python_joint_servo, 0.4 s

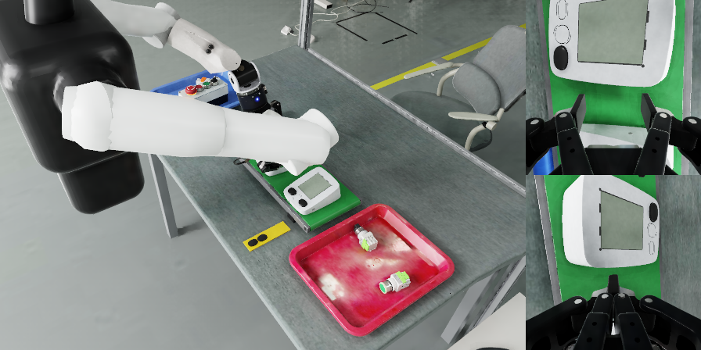R joints -72 -21 113 -89 45 8 39, 434 -66 87, 44 23 -87, 89 -6 44, 0. L joints -65 11 -95 -59 -44 -32 -36, 457 70 67, 16 -28 -95, -99 1 -17, 61. Camera -60 -775 870, 37 62 -69, 86 -52 0
right.servo_j([-1.248, -0.364, 1.972, -1.560, 0.789, 0.138, 0.687])
right.gripper.move(0.000)
left.servo_j([-1.141, 0.200, -1.653, -1.033, -0.771, -0.557, -0.631])
left.gripper.move(0.061)

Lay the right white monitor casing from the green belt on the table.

right.servo_j([-1.168, -0.324, 2.033, -1.571, 0.968, 0.344, 0.711])
left.servo_j([-1.121, 0.151, -1.665, -0.965, -0.795, -0.557, -0.599])
left.gripper.move(0.062)
